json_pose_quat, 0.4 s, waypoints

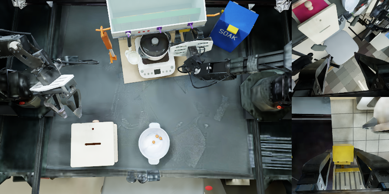R 237 -126 140, 91 16 -39, -17 99 1, 44. L -110 225 270, -65 -41 -64, -2 -83 56, 54. Camera -177 14 870, 20 0 -98, 2 -100 0
{"right": {"position": [0.237, -0.126, 0.140], "rotation": [0.551, -0.066, 0.830, 0.052], "gripper": 0.044}, "left": {"position": [-0.110, 0.225, 0.270], "rotation": [0.270, 0.898, -0.113, -0.330], "gripper": 0.054}}

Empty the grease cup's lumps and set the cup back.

{"right": {"position": [0.244, -0.122, 0.141], "rotation": [0.542, -0.068, 0.837, 0.035], "gripper": 0.000}, "left": {"rotation": [0.270, 0.898, -0.113, -0.329], "gripper": 0.055}}
